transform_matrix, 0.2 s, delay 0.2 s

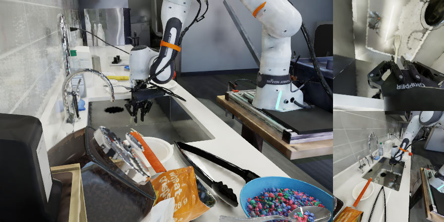R 526 -227 78, 2 -11 -99, 95 32 -1, 30. Camera 639 931 553, -20 -92 -35, -98 21 0
matrix: -0.314 0.949 0.024 0.526 0.942 0.315 -0.113 -0.227 -0.115 -0.013 -0.993 0.078; gripper: 0.030

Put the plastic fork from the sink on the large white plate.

matrix: -0.317 0.948 0.040 0.533 0.941 0.319 -0.113 -0.225 -0.120 0.002 -0.993 0.071; gripper: 0.031
